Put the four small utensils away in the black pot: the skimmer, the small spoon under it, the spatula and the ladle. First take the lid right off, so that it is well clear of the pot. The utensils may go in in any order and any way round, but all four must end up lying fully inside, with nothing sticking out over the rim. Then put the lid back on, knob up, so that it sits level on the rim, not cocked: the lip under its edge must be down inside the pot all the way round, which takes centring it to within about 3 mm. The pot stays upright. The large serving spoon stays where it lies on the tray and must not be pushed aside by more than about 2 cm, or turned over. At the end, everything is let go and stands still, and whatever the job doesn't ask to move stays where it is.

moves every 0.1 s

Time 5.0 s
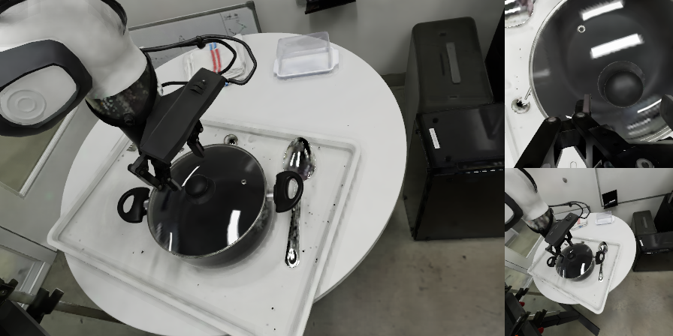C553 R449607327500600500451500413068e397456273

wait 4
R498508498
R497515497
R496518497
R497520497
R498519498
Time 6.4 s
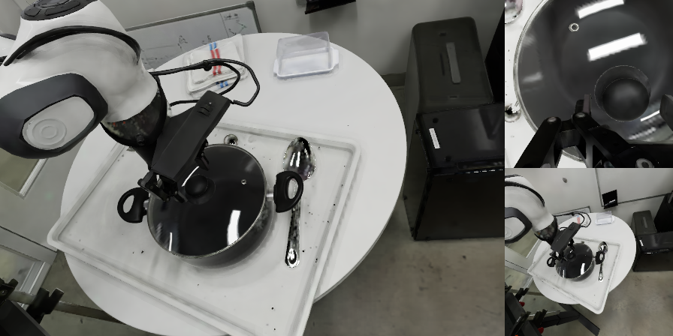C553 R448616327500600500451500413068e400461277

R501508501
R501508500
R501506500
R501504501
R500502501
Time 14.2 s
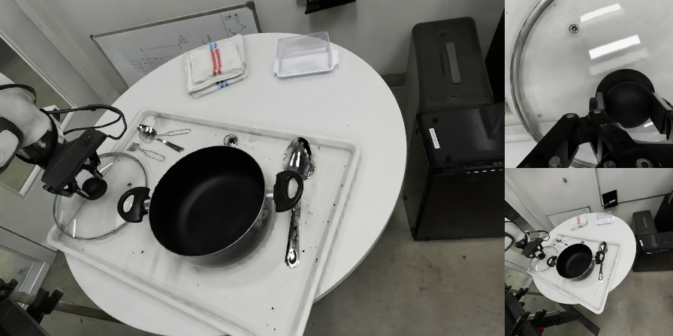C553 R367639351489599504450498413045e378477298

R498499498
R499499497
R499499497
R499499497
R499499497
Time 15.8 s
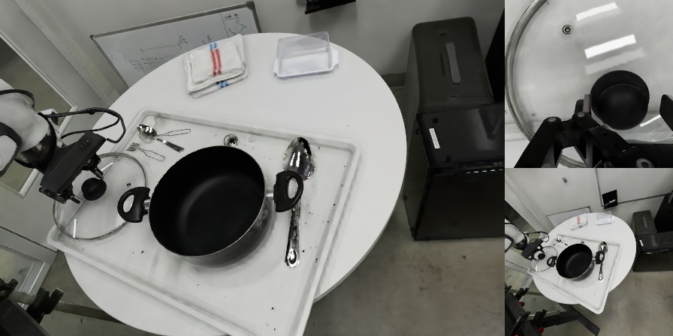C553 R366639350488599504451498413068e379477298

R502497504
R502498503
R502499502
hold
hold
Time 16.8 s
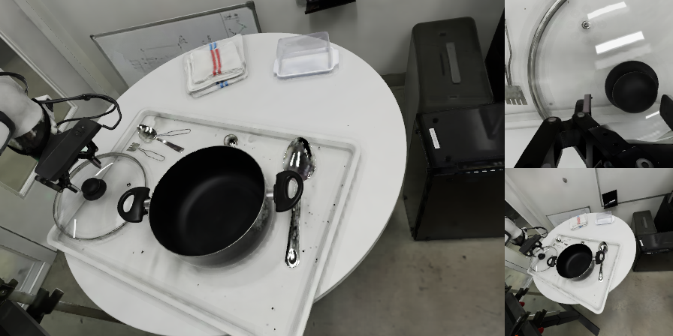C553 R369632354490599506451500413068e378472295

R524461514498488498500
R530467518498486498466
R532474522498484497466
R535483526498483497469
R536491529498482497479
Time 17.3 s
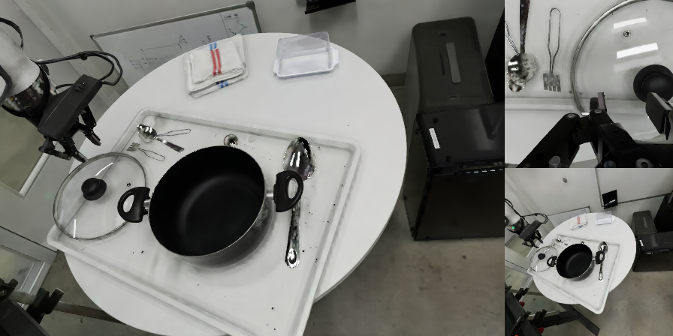C553 R378619363492600504463501407039e378466290

R538499531498482497490
R539506532498482497500
R539515534498482497500
R539521535498482497500
R538527535498482497500
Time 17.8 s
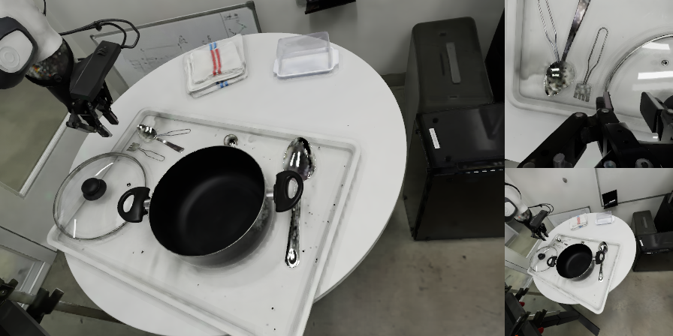C553 R391617375496600503480502402034e382470293

R538530535498483497500
R537535534498484497500
R537539534498485497500
R535544532498487498500
R534548530498489498500
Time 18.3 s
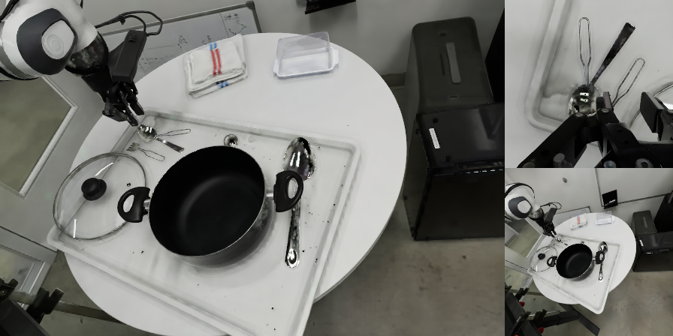C553 R401625387499600501495501400034e386483299

R531550527498492499500
R528548523498494499500
R524543519499495500500
R520538515499496500500
R518533511499496500500
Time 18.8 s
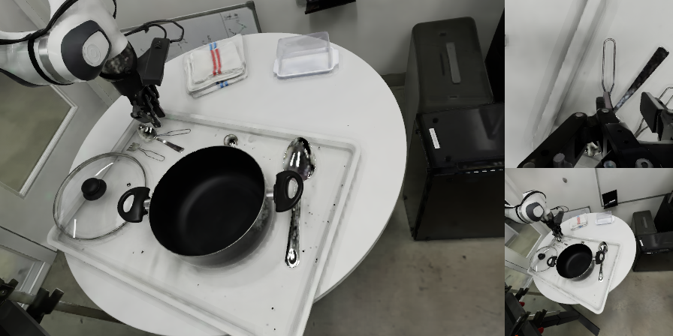C553 R407637394500600501499501400034e389498303

R516529509499497500500
R514525506499497500500
R513523504499497500500
R512522502499497500500
R511521500499497500500
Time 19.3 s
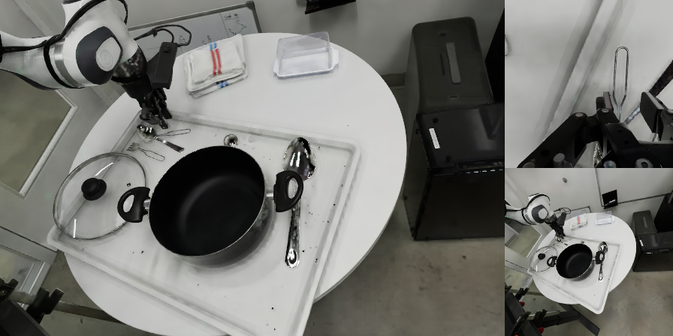C553 R409641396500600501499501400034e389505304

R511521500499497500500
R511519499499497500500
R510517498499497500500
R510515497499497500500
R510513497499497500500
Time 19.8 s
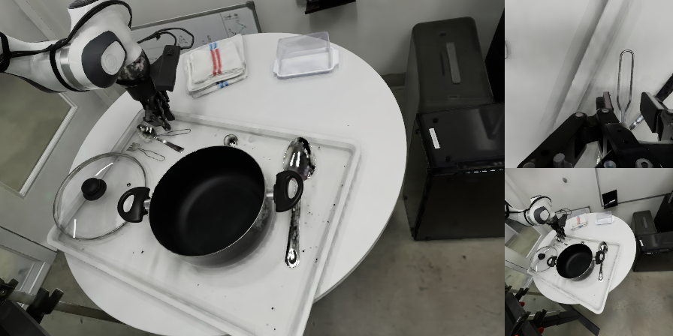C553 R409644397500600501499501400034e390509305

R510512496499497500500
R509512496499497500500
R507511497
R504508498
R501504500
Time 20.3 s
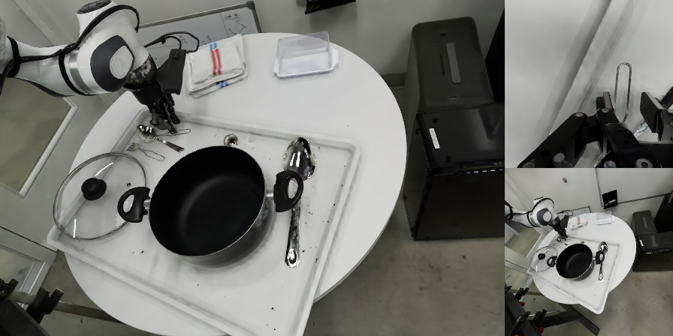C553 R412647396500600500501500400034e391511304

hold
R497498501
R497497501
R499498500
R500499498
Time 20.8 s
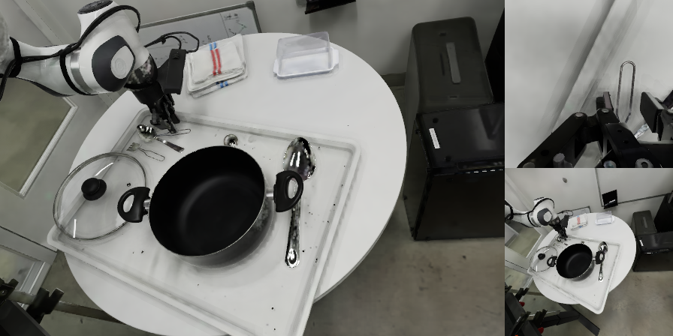C553 R411647397499600500502500400034e392512304

R500499498
R500499498
R500499498
R500499498
R500499498
R500499498
R500499498
R500499498
R500499498
R500499498
R500499499
hold
R500498499
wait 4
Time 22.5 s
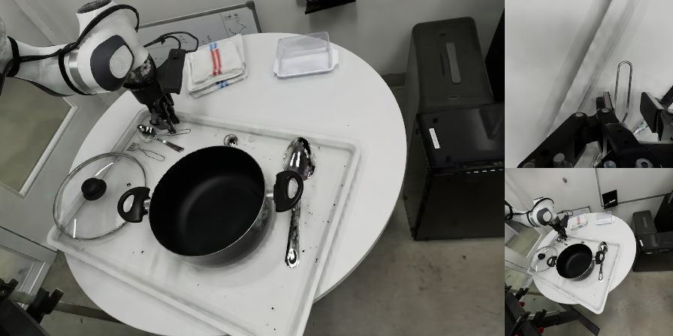C553 R411647396500600500502500400034e391511304

hold
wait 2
R501504502500502500500
R501507503500504500500
R501510503500504500500
R500512503
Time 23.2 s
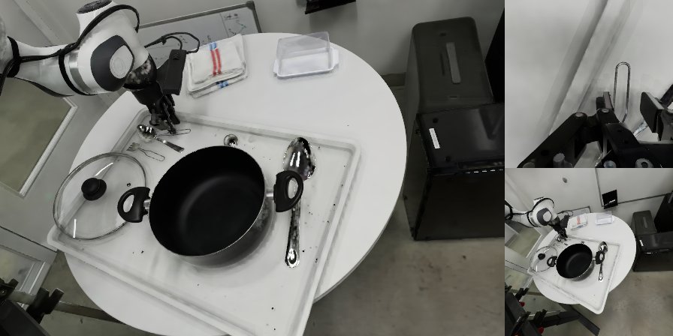C553 R412647396500600499499499400034e391511304

R500514503
R500515504
R500514505
R500513506
R501512507
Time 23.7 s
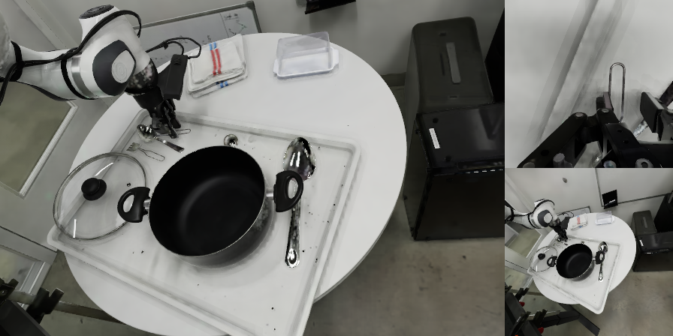C553 R411650394500600498498498400034e391513304

R501512508
R501511509
R501510509
R501509510
R501508510
R502508510
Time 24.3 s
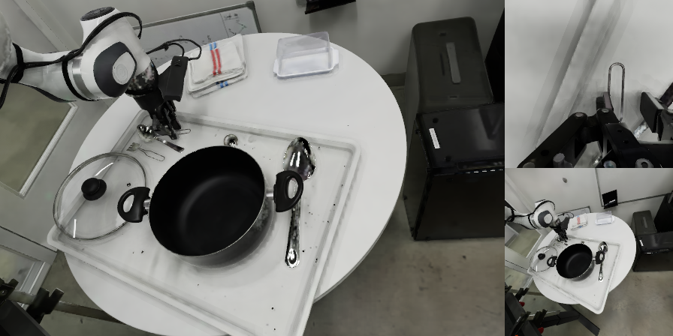C553 R411650394500600498498498400034e391513304

R502508509
R502507509
R502505508
R501502507
R500502503
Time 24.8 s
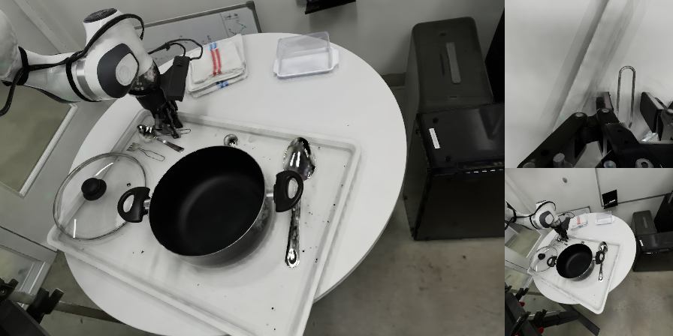C553 R412652396500600500498500400034e391516304

R500502501
R499502499
R500500500
hold
hold
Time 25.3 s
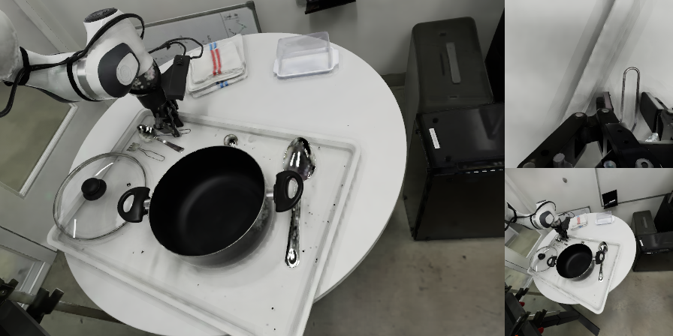C553 R412652397500600500498500400034e391517304

R499499498
R499499497
R499499497
R499499497499500500466
R499499497499500500466
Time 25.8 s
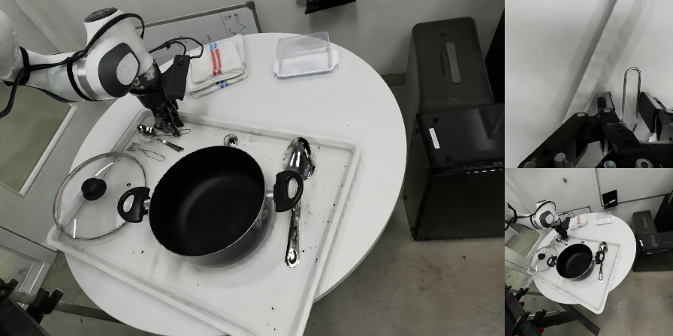C553 R412652397500600500498500400026e391517304

R499499497499500500468
R499497496499500500479
R499497496499500500484
R499497496499500500485
R499497496499500500485
R499497496
R499497496
R499497496
R499497496
R499489495
R500481494
R503468489
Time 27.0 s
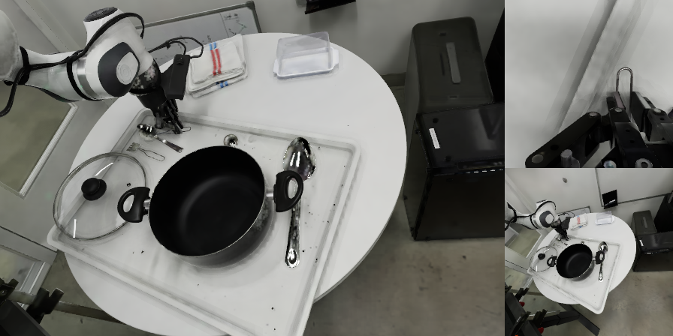C553 R412651397500600500498500400015e391516304

R506455484
R512447477
R516443469
R519446461500498501490
R519451456500497501490
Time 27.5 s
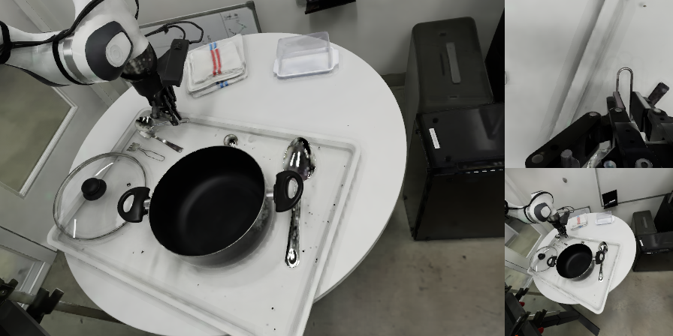C553 R418638393501600499496499400015e394502302

R519456453500496501490
R518460452501495501490
R517463451501494501490
R516464451501493501490
R517466451501493500490
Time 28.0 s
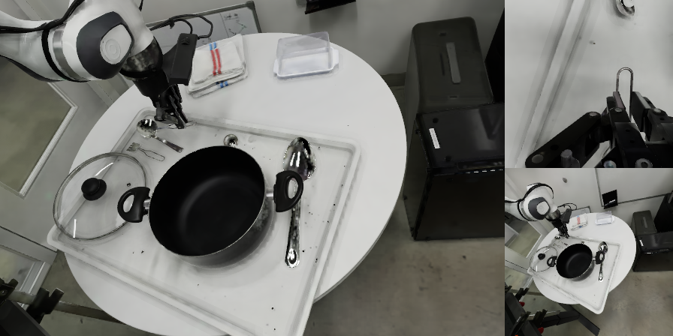C553 R429629379500600499497499400015e400488296

R517467452501492500490
R518468452501492500490
R518469452502492500490
R518471452502492500490
R518472452502492500490
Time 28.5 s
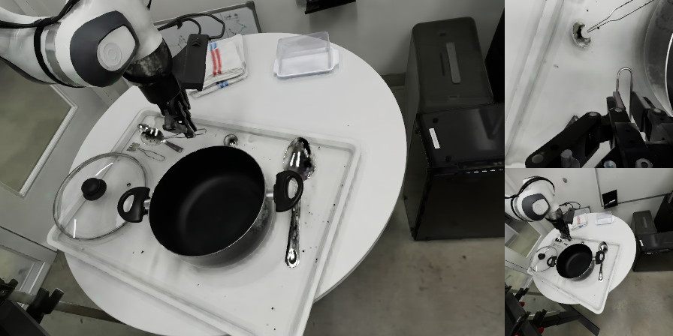C553 R438624366500600498501498400015e404479289

R518475451501491500490
R518476452501491500490
R518480452502492499490
R517483452502492499490
R515490452502492499490
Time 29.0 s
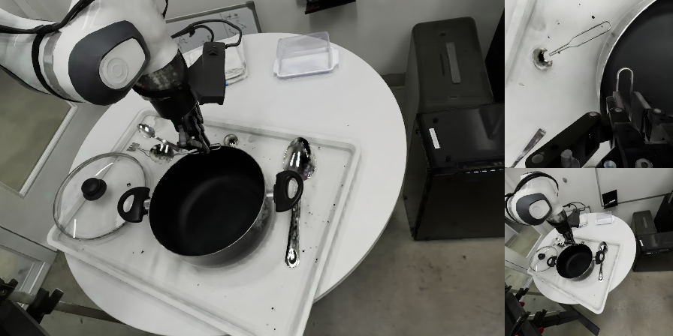C553 R450620349499600498505498400015e410472281

R514495452502492499490
R510503455502492500490
R508509457502492500490
R504517461502493499490
R501524466502494499490
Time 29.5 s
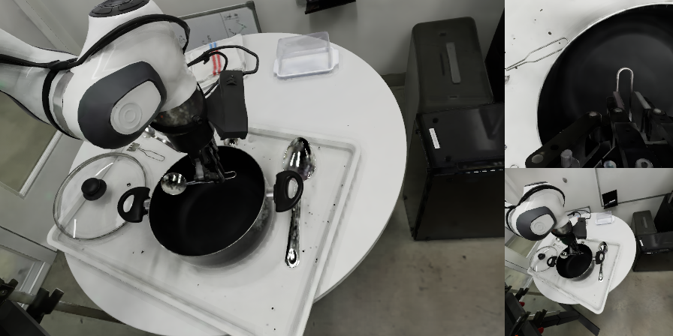C553 R456626333499600498508498400015e415472276

R498532471502494499490
R497536475502494499490
R497526484502495499490
R497523488502495499490
R498519491502495499490
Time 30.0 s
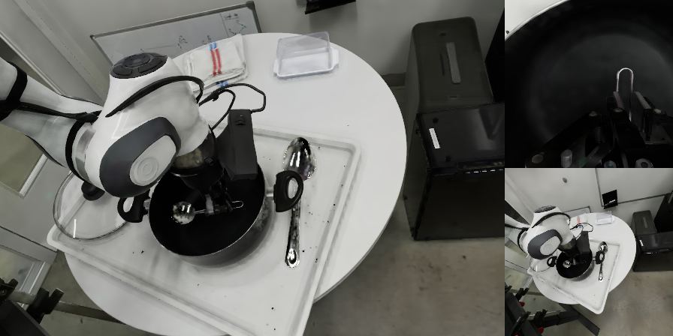C553 R456639325499600498509498400015e420479277

R499518493502495499490
R500513495502495499490
R501512497502495499490
R501510499502495499490
R502508500503495499490
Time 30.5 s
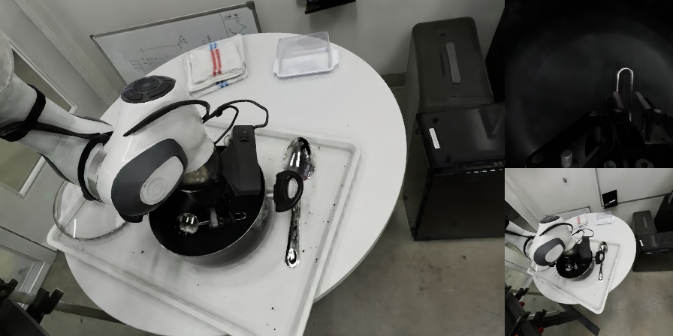C553 R455645322498600497509497400015e422484278

R502505501503495499490
R501504502503495499490
R501503502502496499490
R501504502502496499490
R501503502502496499490
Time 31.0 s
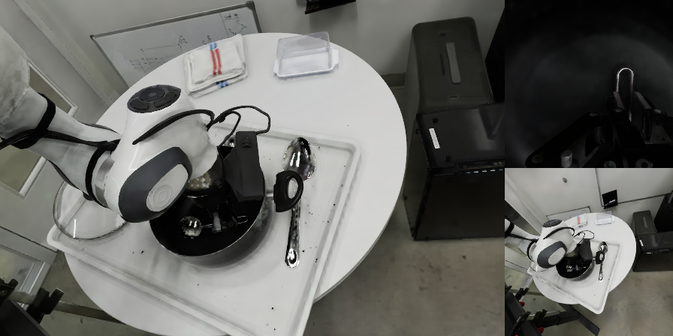C553 R455649322498600497509498400015e423486279

R501503502502496498490
R501501502502495498517
R500499503502495498517
R500497503502496499517
R500495504502496499509
